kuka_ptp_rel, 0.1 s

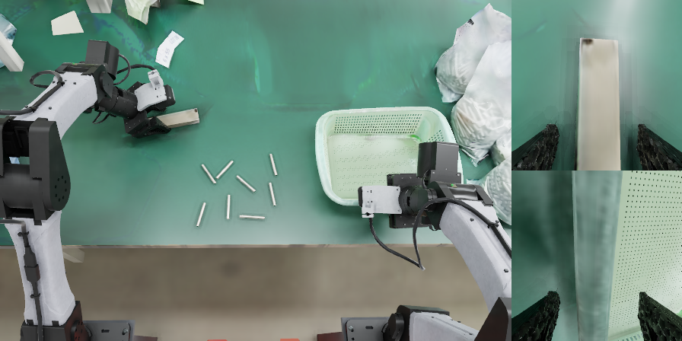R joints -5 76 41 -35 -3 -97, 271 -327 50, 33 1 -94, 94 3 33, 60. L joints -3 133 101 -45 37 67, 480 179 22, 14 -61 -78, -97 -24 2, 60. Camera -4 6 853, 39 -5 -92, -1 -100 4

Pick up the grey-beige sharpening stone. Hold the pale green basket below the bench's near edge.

R: GRIP(20.7)
L: PTP_REL {A1 0.03, A2 0.07, A3 0.04, A4 0.22, A5 0.12, A6 -0.03}
L: GRIP(20.7)
